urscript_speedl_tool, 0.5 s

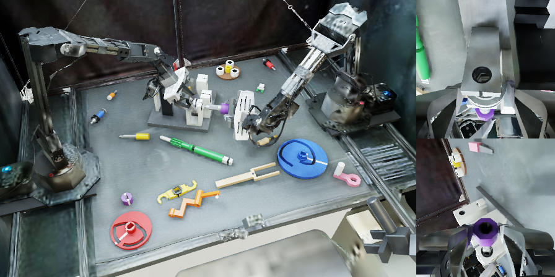R 61 773 826, -38 47 79, -10 83 -54, 34. L -45 770 846, 53 84 -12, 16 4 99, 48. Camera 864, 0 74 67, 100 0 0

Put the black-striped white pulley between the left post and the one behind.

speedl(in_tool([-0.006, 0.001, 0.003, 0.00, 0.00, 0.00]), a=5) # right
rq_move(255) # right
speedl(in_tool([0.000, 0.000, 0.000, 0.00, 0.00, 0.00]), a=5) # left
rq_move(66) # left
